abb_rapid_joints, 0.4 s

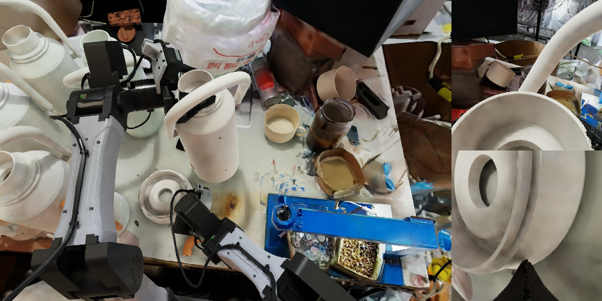R joints 56 108 55 5 -9 61, 237 201 28, 25 63 -74, 6 -77 -64, 0. L joints 12 105 108 -47 74 39, 441 120 360, 39 -90 -20, -91 -41 7, 70. Camera 102 12 781, 43 11 -90, 12 -99 -6
T_ROB_R: MoveAbsJ [55.7,107.6,54.5,5.3,-9.3,60.7], vmax, fine, tool0;
T_ROB_R: g_MoveTo 0.0;
T_ROB_L: MoveAbsJ [12.1,105.0,108.1,-47.0,73.9,39.0], vmax, fine, tool0;
T_ROB_L: g_MoveTo 69.9;

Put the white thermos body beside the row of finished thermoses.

T_ROB_R: MoveAbsJ [55.7,107.7,54.6,5.3,-9.3,60.7], vmax, fine, tool0;
T_ROB_L: MoveAbsJ [17.1,96.6,106.4,-34.9,63.5,22.3], vmax, fine, tool0;
T_ROB_L: g_MoveTo 28.7;
